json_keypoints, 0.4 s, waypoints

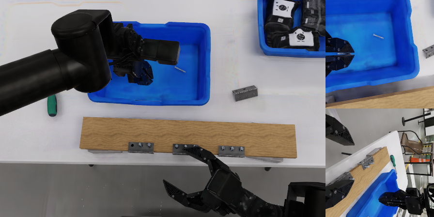R 244 21 98, 44 75 -50, 86 -51 0, 80. L 480 102 62, 5 -20 -98, -99 14 -8, 4. Camera 152 5 854, 29 6 -95, 4 -100 -5
{"right": {"points": [191.1, -68.2, 157.2, 201.5, 46.7, 97.5, 287.3, -4.1, 97.8]}, "left": {"points": [473.7, 126.1, 178.9, 468.2, 103.2, 60.6, 492.2, 99.9, 62.7]}}

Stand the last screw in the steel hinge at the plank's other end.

{"right": {"points": [191.1, -68.2, 157.1, 201.4, 46.7, 97.5, 287.1, -4.0, 97.6]}, "left": {"points": [415.3, 187.0, 213.6, 430.6, 113.8, 119.2, 450.2, 115.4, 123.2]}}
